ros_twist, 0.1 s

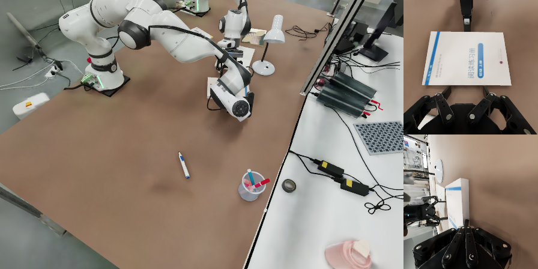R 628 -312 18, -33 69 -64, 28 -57 -77, 0. L 545 -140 9, 17 -37 -91, -90 -43 1, 88. Camera 861 -1163 862, -24 54 -80, 88 47 6

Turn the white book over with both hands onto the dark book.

right_twist: {linear: {x: 0.000, y: 0.000, z: 0.000}, angular: {x: 0.00, y: 0.00, z: 0.00}}
right_gripper: {position: 0.000}
left_twist: {linear: {x: 0.000, y: 0.000, z: 0.000}, angular: {x: 0.00, y: 0.00, z: 0.00}}
left_gripper: {position: 0.088}
